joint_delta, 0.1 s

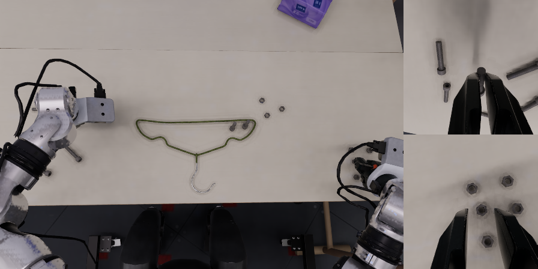R joints -26 -45 -18 15 3 70 39, 325 -364 44, 58 -3 -82, -7 -100 -1, 25. L joints -60 67 -62 14 8 37 -77, 308 303 60, 6 16 -98, -95 -29 -11, 7. Camera 151 24 719, 26 -1 -97, 15 -99 5

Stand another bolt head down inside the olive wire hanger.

R500500500500500500500501 L525496564427438557522493
